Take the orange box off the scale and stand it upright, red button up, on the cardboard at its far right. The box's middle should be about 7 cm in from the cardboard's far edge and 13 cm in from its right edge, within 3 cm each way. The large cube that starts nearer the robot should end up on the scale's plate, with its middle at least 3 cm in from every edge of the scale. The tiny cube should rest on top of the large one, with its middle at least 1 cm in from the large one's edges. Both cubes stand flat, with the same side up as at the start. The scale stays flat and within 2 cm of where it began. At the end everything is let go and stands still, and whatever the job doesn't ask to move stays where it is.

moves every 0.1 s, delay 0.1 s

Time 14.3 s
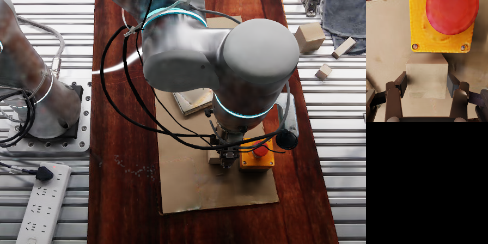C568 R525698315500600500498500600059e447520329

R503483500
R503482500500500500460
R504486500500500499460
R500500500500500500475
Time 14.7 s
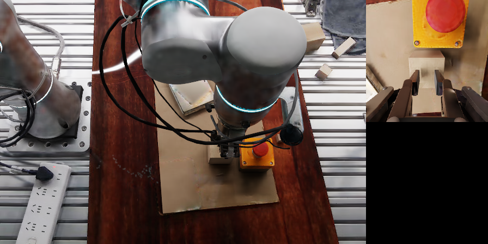C568 R525692315500600500498500600016e442518329

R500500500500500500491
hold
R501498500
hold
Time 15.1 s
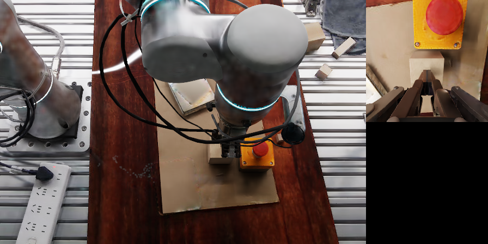C568 R525692315500600500498500600000e441518329

hold
R501499500500500500540
R500499500500500500540
R500499500500500500540
R500500500500500500540
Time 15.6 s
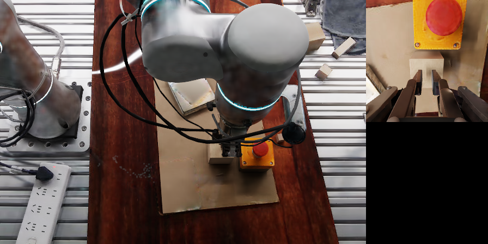C568 R525691315500600500498500600022e441518329

R500500500500500500540
R500500500500500500540
R500500500500500500530
R500500500500500500517
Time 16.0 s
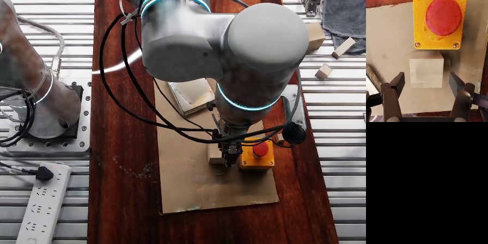C568 R525691315500600500498500600075e441518329

R499505500
R497509500
R494513500
R492514500
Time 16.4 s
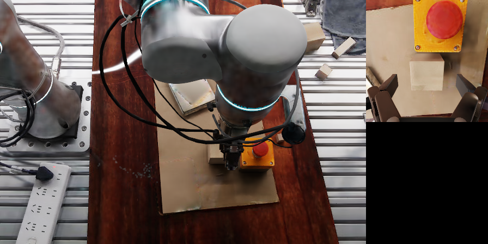C568 R526692315501600500498500600085e442518329

R494514500500499501500
R494514499
R495516499
R495517500
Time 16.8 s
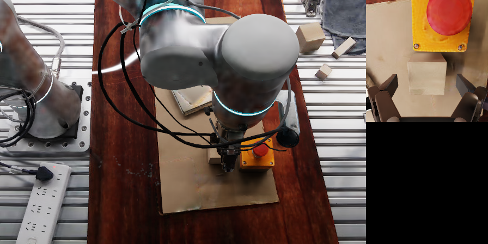C568 R525697315501600500498500600085e446520329

R495518500
R495515500
R495512499
R497510500
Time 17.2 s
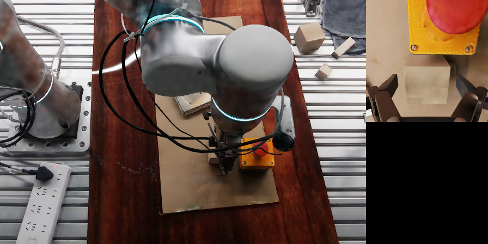C568 R524702315501600500498500600085e450522328

R497507500500500501460
R497504500500499501460
R498501499500499500460
R498500499500500500460
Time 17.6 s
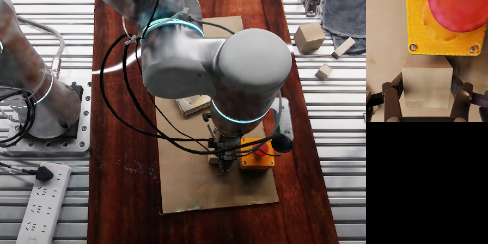C568 R524704315500600500497500600063e452522328

R498500499500500501460
R498499500500500501460
R499495500500500500460
R500492500
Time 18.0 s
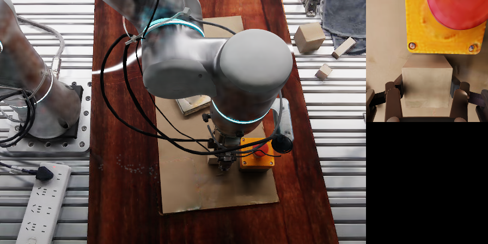C568 R524703315500600500497500600060e451522328

R501488500
R501485500
R503483500
R504482500
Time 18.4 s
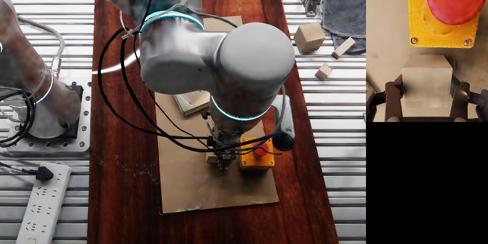C568 R523699314499600500497500600060e447520328

R503482500
R503485500
R504485500
R502485500
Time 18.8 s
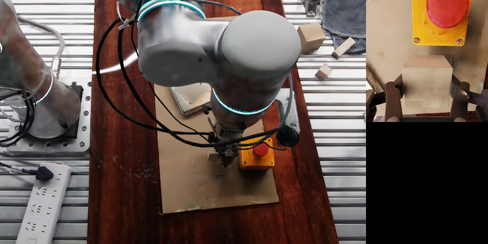C568 R523694314499600500497500600060e442518329

R503483500
R503482500
R504482500
R504485500
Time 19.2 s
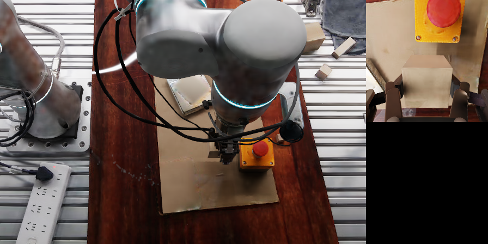C568 R523688315499600500497500600060e437517329

R504491500
R502496500
hold
hold
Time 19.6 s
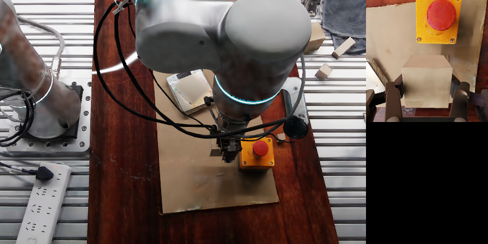C568 R524685315500600500497500600060e434516330

hold
R494506531500493500490e498499505
R473518595500477500490e494497515
R440529643500463501490e489496522
R443523600500473502490e491497516
R446518557499482503490e493498509
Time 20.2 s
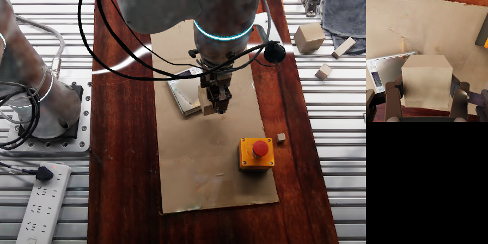C568 R515690349502600501469500595060e432515335

R475508520499493501490e496499504
R486504513500494501490
R496501500
hold
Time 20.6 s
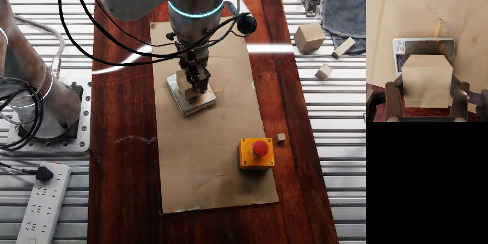C568 R505693358500600500458500591060e431514337

hold
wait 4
R500506500
R500512500
R497513499
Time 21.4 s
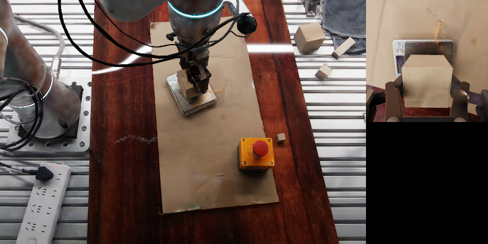C568 R506694359502600501458500591060e432515337

R495510498
R498508499
R499505499500500500522
R497504499499501501522
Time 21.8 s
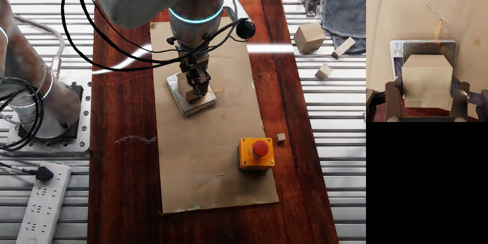C568 R505697359501600501458500591060e435515337

R497502499499501501522
R499502500500499500514
R500498500
R498496499
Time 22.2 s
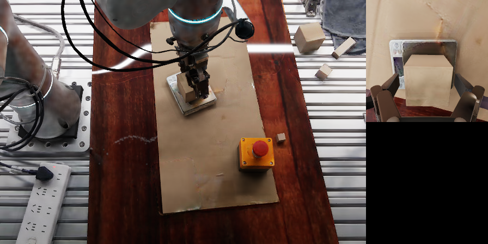C568 R505697359501600500458500591082e435515337

R500490500
R502485501
R505482502
R505481503
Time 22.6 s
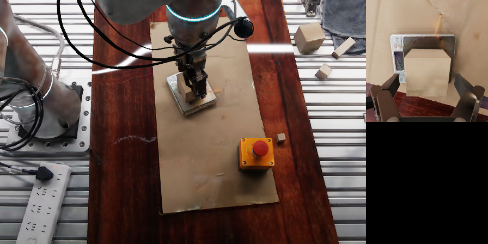C568 R503694358500600500458500591082e431514337

R505481503
R505481503
R505483502
R505489502
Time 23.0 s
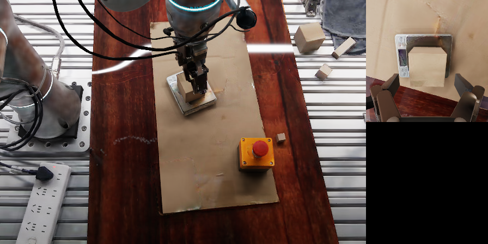C568 R504688358500600500458500591082e424513336

R504495502
R502499501
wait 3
R508500501500501500500e507501500
R528501501501503501500e524504501
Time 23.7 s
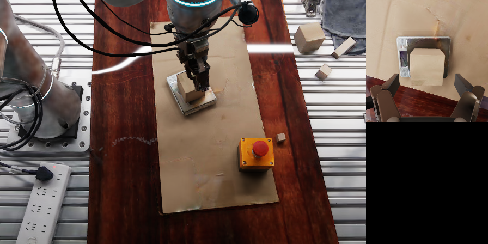C568 R505686358501600500458500591082e424513336

R555503497503506501500e547509501
R582508487503509500500e566516500
R598515471502512500500e578525498
R603523455501512500500e582534495
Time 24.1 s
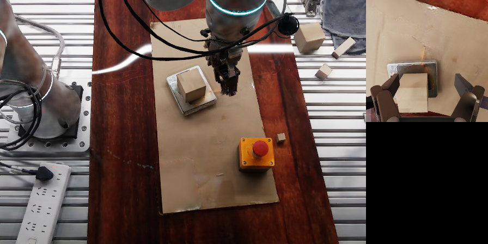C568 R526688356499600503465497594082e440517335

R599529442499512499500e578540492
R586532436498511499500e568542490
R565529443498509499500e553537490
R541520460498506499500e533526493
